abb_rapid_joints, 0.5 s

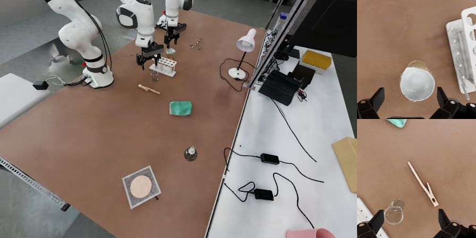R joints 7 -24 13 -160 8 136 44, 340 -412 170, 0 0 -100, -52 -86 0, 89. L joints -42 30 -24 -101 16 128 -58, 310 -46 137, 1 0 -100, -25 -97 -1, 87. Camera 828 -1091 760, -20 55 -81, 90 44 7
T_ROB_R: MoveAbsJ [6.7,-24.3,12.6,-160.0,8.0,135.6,44.0], vmax, fine, tool0;
T_ROB_R: g_MoveTo 89.0;
T_ROB_L: MoveAbsJ [-41.6,30.0,-24.0,-101.2,16.1,127.6,-57.9], vmax, fine, tool0;
T_ROB_L: g_MoveTo 87.1;

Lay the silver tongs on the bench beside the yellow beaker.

T_ROB_R: g_MoveTo 88.6;
T_ROB_L: MoveAbsJ [-32.4,20.4,-26.7,-116.6,13.1,134.0,-41.4], vmax, fine, tool0;
T_ROB_L: g_MoveTo 41.7;
